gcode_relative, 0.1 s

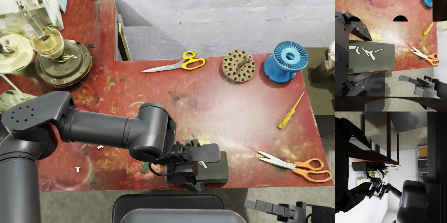R 122 -245 29, 26 97 -1, 1 0 100, 108. L 236 -108 20, 0 -42 -91, -100 -1 0, 107. Camera 150 8 844, 33 0 -94, 0 -100 0

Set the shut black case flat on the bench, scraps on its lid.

T1 G91 G1 X0.0 Y0.0 Z0.0 A0.0 B0.0 C0.0 S107.3
T2 G91 G1 X0.9 Y-0.6 Z3.0 A-0.2 B-0.1 C-0.1 S107.8
